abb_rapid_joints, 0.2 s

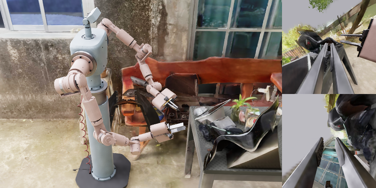R joints -72 79 47 -45 49 -66 80, 612 -276 137, 91 2 42, 41 21 -89, 26. L joints -143 -99 14 38 -80 37 -145, 574 -124 158, 62 -78 8, -68 -58 -45, 5. Camera 504 -1619 1283, -9 82 -56, 99 11 0
T_ROB_R: MoveAbsJ [-72.3,79.1,46.5,-45.0,49.2,-65.5,80.3], vmax, fine, tool0;
T_ROB_R: g_MoveTo 25.9;
T_ROB_L: MoveAbsJ [-143.2,-98.9,14.4,38.2,-79.9,37.1,-145.2], vmax, fine, tool0;
T_ROB_L: g_MoveTo 4.5;

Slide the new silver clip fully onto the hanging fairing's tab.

T_ROB_R: MoveAbsJ [-72.2,78.0,46.5,-45.2,49.2,-65.4,80.9], vmax, fine, tool0;
T_ROB_R: g_MoveTo 26.3;
T_ROB_L: g_MoveTo 0.0;
